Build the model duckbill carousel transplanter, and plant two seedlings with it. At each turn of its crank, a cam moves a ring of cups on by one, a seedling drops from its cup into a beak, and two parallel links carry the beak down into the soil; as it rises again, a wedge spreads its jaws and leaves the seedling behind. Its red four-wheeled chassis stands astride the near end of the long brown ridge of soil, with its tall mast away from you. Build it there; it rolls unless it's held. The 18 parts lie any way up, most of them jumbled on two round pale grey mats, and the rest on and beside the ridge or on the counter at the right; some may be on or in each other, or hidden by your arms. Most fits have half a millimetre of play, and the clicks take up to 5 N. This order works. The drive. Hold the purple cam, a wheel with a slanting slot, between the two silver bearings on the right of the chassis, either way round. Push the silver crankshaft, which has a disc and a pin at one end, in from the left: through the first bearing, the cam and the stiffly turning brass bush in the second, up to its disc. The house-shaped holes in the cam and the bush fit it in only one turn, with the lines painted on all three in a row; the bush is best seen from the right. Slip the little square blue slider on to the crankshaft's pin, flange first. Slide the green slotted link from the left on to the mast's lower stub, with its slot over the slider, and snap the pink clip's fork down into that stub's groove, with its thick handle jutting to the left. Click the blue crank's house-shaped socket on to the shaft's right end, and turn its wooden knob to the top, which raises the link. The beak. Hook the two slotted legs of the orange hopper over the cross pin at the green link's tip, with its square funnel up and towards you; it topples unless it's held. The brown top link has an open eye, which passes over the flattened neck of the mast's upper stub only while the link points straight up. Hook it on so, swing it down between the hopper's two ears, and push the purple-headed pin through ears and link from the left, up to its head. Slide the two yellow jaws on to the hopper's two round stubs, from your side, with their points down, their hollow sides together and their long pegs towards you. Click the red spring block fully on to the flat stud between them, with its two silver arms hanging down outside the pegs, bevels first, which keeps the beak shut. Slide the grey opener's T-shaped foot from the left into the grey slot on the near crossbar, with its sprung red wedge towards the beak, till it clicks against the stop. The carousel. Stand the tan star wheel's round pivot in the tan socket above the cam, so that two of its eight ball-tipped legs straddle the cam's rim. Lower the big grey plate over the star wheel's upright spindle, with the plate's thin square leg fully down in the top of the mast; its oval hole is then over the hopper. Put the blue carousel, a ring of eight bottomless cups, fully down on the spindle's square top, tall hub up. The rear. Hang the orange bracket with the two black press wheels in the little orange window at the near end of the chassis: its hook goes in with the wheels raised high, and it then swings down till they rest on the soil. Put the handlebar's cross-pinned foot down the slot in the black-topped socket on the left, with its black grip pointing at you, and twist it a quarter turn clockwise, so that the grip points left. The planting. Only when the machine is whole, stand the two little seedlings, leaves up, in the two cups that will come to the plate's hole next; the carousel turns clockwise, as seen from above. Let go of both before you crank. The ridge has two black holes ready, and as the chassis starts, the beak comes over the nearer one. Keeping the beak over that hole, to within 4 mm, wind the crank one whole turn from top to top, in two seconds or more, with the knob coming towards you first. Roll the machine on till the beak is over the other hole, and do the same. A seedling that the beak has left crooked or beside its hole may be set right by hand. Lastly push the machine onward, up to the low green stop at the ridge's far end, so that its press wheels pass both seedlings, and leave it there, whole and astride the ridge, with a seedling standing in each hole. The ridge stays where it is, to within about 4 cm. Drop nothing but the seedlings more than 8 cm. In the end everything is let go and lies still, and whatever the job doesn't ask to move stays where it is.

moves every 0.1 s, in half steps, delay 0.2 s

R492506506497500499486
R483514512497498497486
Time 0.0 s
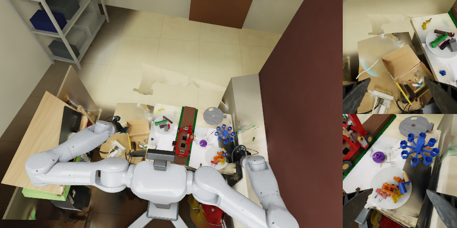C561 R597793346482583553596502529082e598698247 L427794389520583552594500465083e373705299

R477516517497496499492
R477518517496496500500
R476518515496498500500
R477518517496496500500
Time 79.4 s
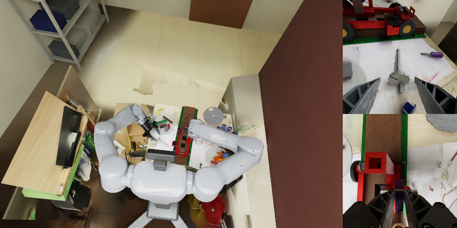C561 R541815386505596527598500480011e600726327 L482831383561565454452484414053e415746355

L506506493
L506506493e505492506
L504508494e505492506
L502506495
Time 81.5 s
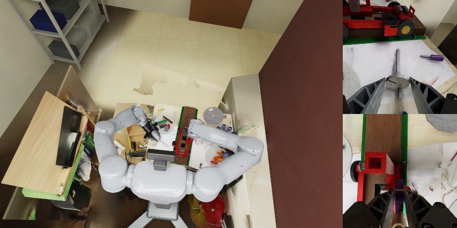C561 R541815386505596527598500480011e600726327 L484831380561564454453483414037e414744355

L513430534525480478490
L528448529524480476490
L533470516518486481490
L529488507512490488490
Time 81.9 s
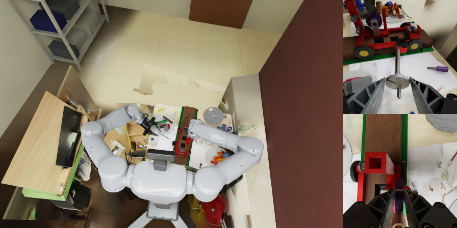C561 R541815386505596527598500480011e600726327 L486817386574561471462502407037e402738350

L531494506510492489490
L531494506510492489490
L529494507511492491490
L530496504509494491490
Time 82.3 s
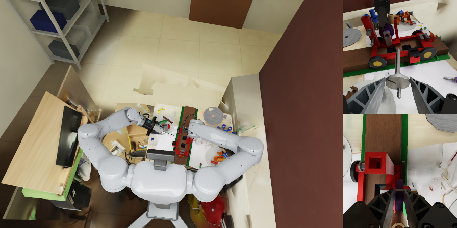C561 R541815386505596527598500480011e600726327 L492815389581556483470514405037e399738348

L529500502507494492490
L531502501506496493490
L532502499505498491490
L529500502506496493490
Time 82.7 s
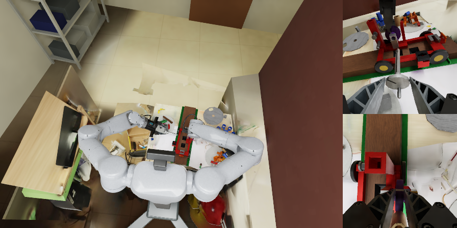C561 R541815386505596527598500480011e600726327 L498816389584553491476521405037e399740347

L524502505505496496490
L523498503504498494490
L521498504504498494490
L517500503505496496490
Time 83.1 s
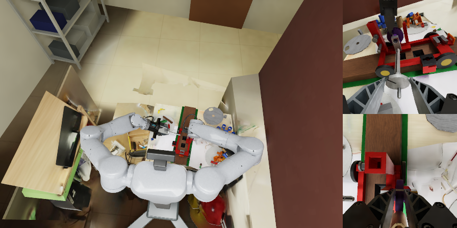C561 R541815386505596527598500480011e600726327 L502817389586551494479525405037e400742347

L514498502
L515496500
L516496502
L516496502
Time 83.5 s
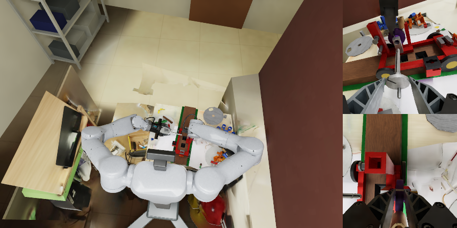C561 R541815386505596527598500480011e600726327 L505818389587549496481527406037e401744347

L512496503
L512496501
L510496502
L512496501
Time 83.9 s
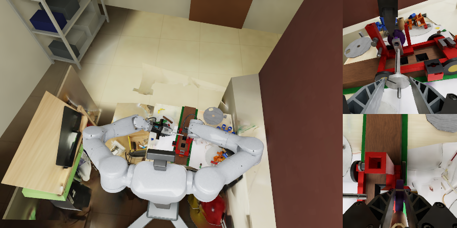C561 R541815386505596527598500480011e600726327 L507819389587549496481527406037e403744348

L512496503
L512496501
L512498501
L512498501501498497490
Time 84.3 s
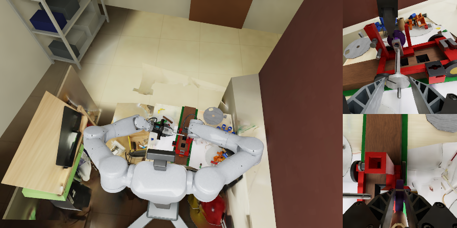C561 R541815386505596527598500480011e600726327 L509819389587549496481527406037e403745348

L512496501
L512496501
L512496501
L510496502
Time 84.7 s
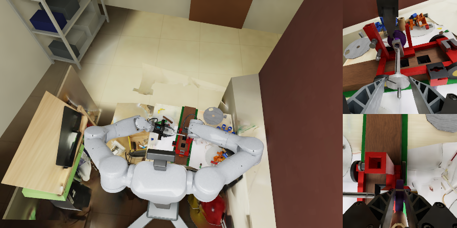C561 R541815386505596527598500480011e600726327 L510819389587548497482527405037e404745348

L506496504
L504496505
L502494504
L502494504
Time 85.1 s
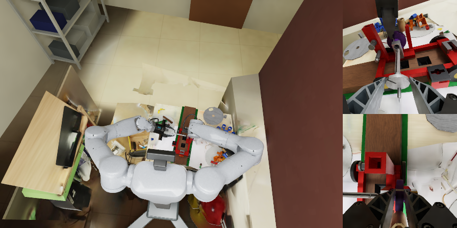C561 R541815386505596527598500480011e600726327 L512819388588548497482527405037e405746348

L502496504
L502496504
L501496502
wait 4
R500502500496500500490 L500498500502500499490
R500502500492500501490 L502498499
R500500504494500501490 L504500498
R500498504496500500490 L504500500
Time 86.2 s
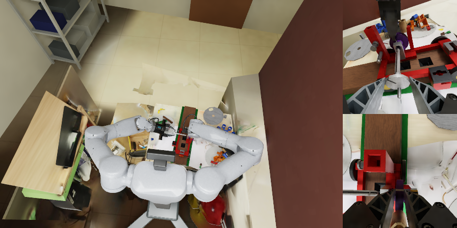C561 R541815385505597525598500480011e599726327 L512819389588548498482528406037e405746348

R501498502496500500490 L506500499
L508500499
R501498502496500500490 L508500499
R500500500 L508500499
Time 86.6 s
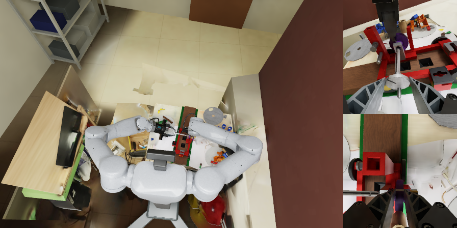C561 R541815385505597522598499480011e599726328 L512819389588548498482528406037e405746348

L507500497
L507500497
L507500497
L509502496
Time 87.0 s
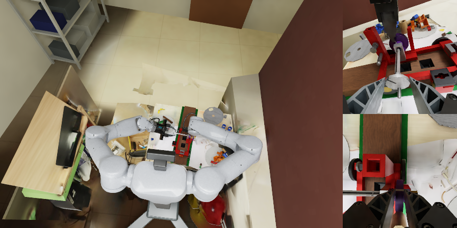C561 R541815385505598521598499480011e598726329 L513819389588548498483528406037e405746349

L510502498
L507502497
L507502497
L505502498
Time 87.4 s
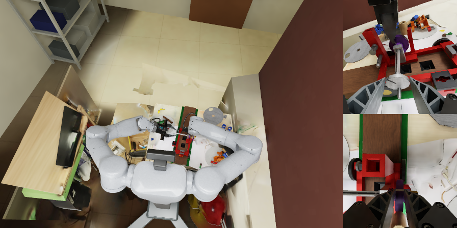C561 R541815385505598520598499480011e598726329 L515819388588548498482528406037e406746349

L507502497
L507502497
L508500499
L508500499
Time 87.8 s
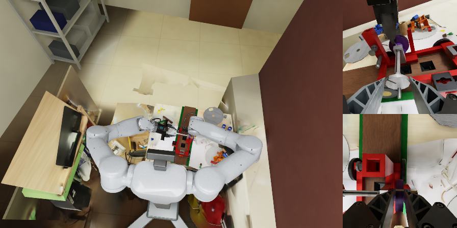C561 R541815385505598520598499480011e598726329 L516819388588548498482528406037e406746349

L510500498
L507502497
L507502497
L507500497
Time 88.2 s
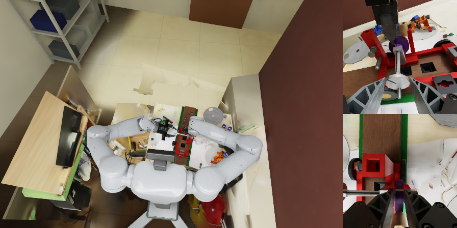C561 R541815385505598520598499480011e598726329 L517819388588548498482528406037e407746350

L508500499
L510500498
L510500498
L508500499
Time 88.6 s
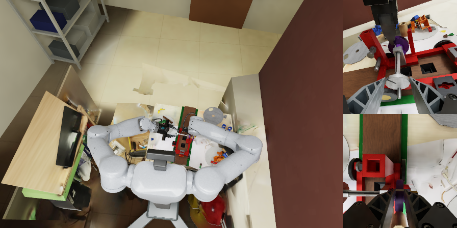C561 R541815385505598520598499480011e598726329 L518819388588548498482528406037e407747350

L508500499
L508500499
L508500499
L508500499
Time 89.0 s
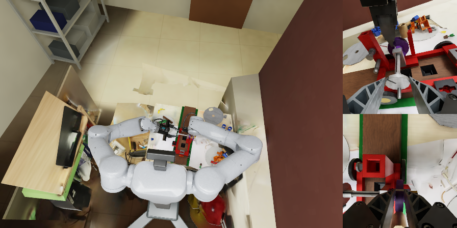C561 R541815385505598520598499480011e598726329 L519819387588548498482528406037e408747350

L508500499
L508500499
L508500499
L510500498
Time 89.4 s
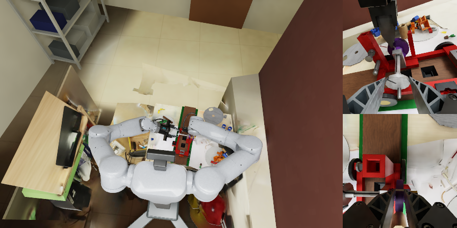C561 R541815385505598520598499480011e598726329 L520819387588548498482528406037e408747350

L508500499
L508500499
L508500499
L510500498
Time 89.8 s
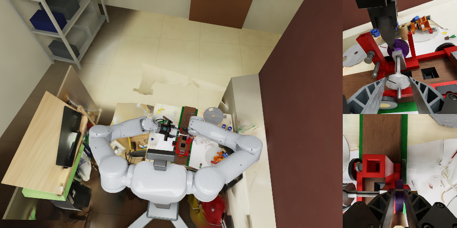C561 R541815385505598520598499480011e598726329 L521819387588548498482528406037e409747350

L506500499
L504500500
hold
hold
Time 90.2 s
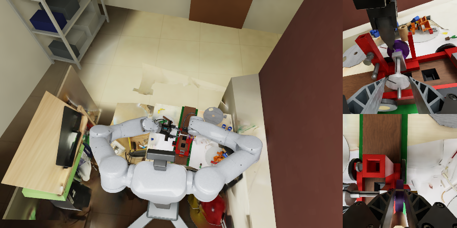C561 R541815385505598520598499480011e598726329 L522819387588548498482528406037e410748351

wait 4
R500500500498500501514
R500500500498500501511
R499500503500500500508
hold
hold
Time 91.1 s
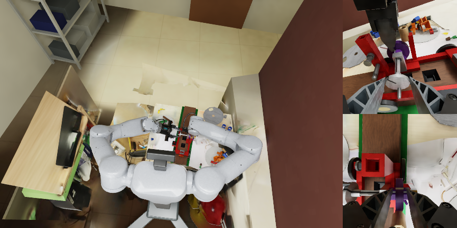C561 R541816385505598519598499480021e598726329 L522819387588548498482528406037e410748351

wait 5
R500496500
R501494497
R501494497 L502500499
R501494497
R501494497
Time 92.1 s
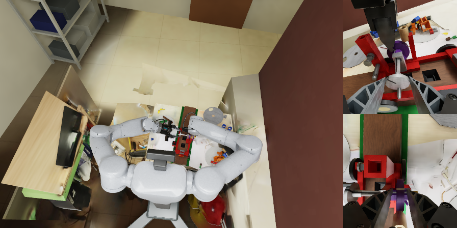C561 R541815385505598520598499481021e598725329 L522819387588548498482528406037e410748351

R501494497 L502500499
R501494497
R501492497 L504500498
R501492497
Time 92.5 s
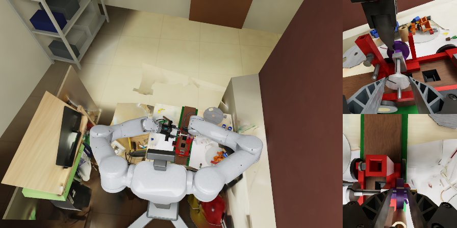C561 R541814385505598520598499480021e598725329 L522819387588548498482528406037e410748351

R501494497
R500494496 L502500499
R502494495
R501494497 L504500498
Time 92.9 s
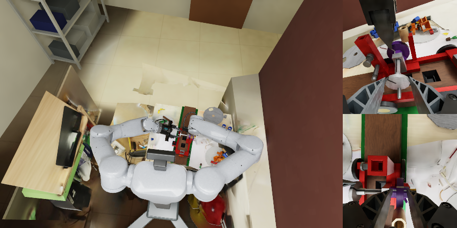C561 R541813385505598520598499480021e599725329 L523819387588548498482528406037e410748351

R501494497
R501492497
R501494497 L502500499
R503494497
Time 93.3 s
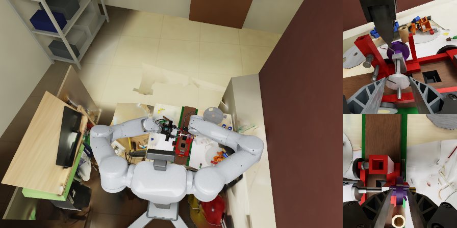C561 R541812385505598520598499480021e599724328 L523819387588548498482528406037e410748351

R502494495 L504500498
R503494497
R503494497 L504500498
R503494497
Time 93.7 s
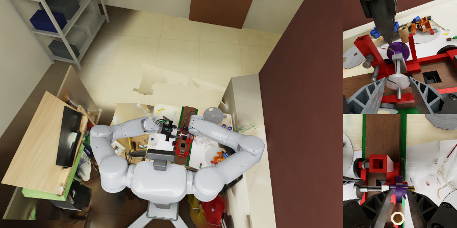C561 R542811384505598520598499480021e599724328 L523819387588548498482528406037e410748351

R503494497 L504500498
R503494497
R503494497 L504500498
R503494497
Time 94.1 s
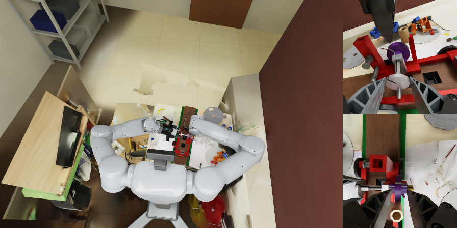C561 R542810384505598520598499480021e600723327 L524819386588548498482528406037e411748351

R505494496 L502500499
R505494496e502486499 L503500501
R503494497e502486499 L504500500
R504494498
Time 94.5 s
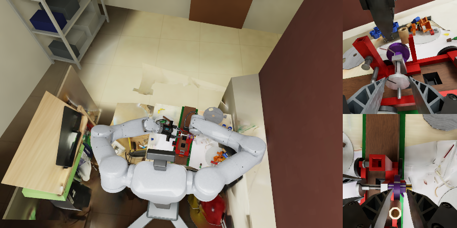C561 R542809384505598520598499480021e600723327 L524819386588548498482528406037e411748351

R503496497
R502496495 L501500502
R502496495 L503500501
R503496497
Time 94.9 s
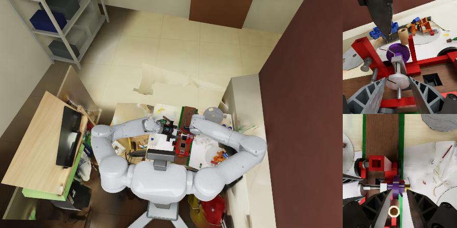C561 R543807384505598520598499480021e601721326 L525819386588548498482528406037e411748351

R505496496 L503500501
R505494496
R505494496 L504500498
R503494497
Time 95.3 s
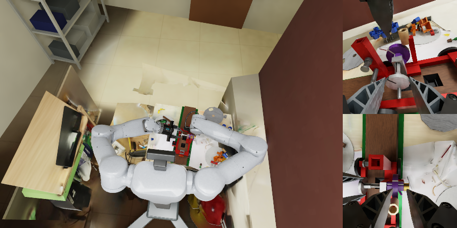C561 R543807383505598520598499480021e601721326 L525819386588548498482528406037e412748351

R503496497
R503494497 L504500498
R505494496 L505500498
R505494496 L505500498
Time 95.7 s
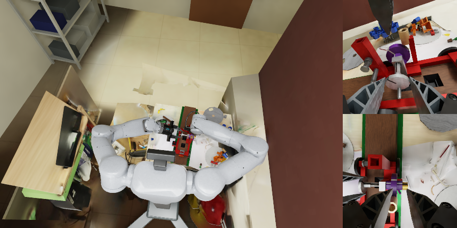C561 R544806383505598520598499480021e602720325 L525819386588548498482528406037e412748351

R505496496e501486497 L504498498
R503494497e502486499 L504498498
R504494498 L504500498
R503496497
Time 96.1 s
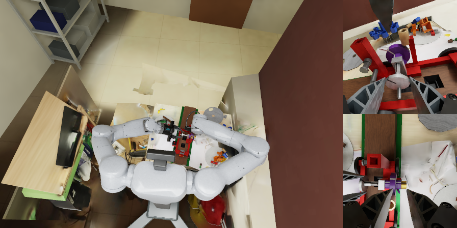C561 R545805383505598520598499481021e602719325 L526819386588548498482528406037e412749352

R504496494 L502500499
R504496494 L502500499
R505496496
R503498497
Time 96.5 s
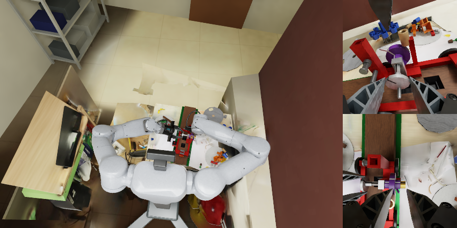C561 R545804382505598520598499480021e602718324 L526819386588548498482528406037e412749352

L504500500
L506500499
L506500499
L506500499
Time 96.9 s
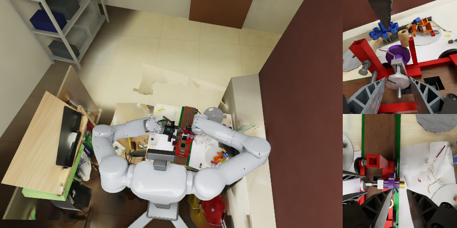C561 R545803382505598520598499480021e603718324 L527819386588548498482528406037e413749352

L506500499
L504500500
hold
Re499488503 L504500500
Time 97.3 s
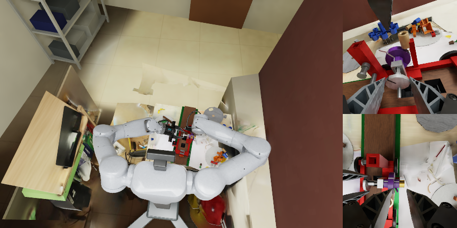C561 R546803382505598520598499480021e603718324 L528819385588548498482528406037e413749352

Re499488503 L506500499
L506500499
L504500500
L504500500
